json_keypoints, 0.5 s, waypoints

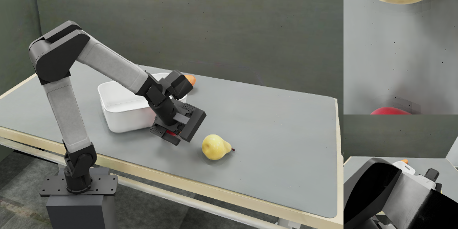R 219 -244 41, 43 -34 -84, -64 54 -55, 74. Camera -660 -248 666, 83 0 -56, 0 -100 -1
{"arm": {"points": [167.7, -203.0, 141.6, 248.6, -269.7, 66.8, 188.8, -218.9, 15.4]}}

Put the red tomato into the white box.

{"arm": {"points": [169.0, -202.4, 140.6, 234.7, -256.5, 52.9, 204.8, -231.1, 27.3]}}
